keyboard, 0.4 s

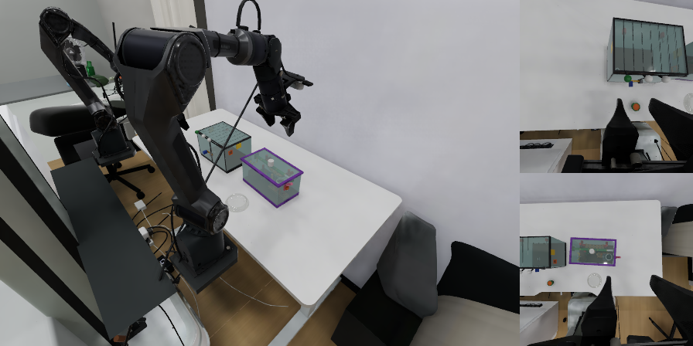R 60 309 611, 24 92 30, 69 6 -72, 64. L -317 461 916, 42 87 26, 70 -13 -71, 46. Camera 653, 0 61 79, 100 0 0

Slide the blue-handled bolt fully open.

R> a12 f63 w70 k4 e2 j3 x8 L> d22 f65 s22 k1 l2 x17
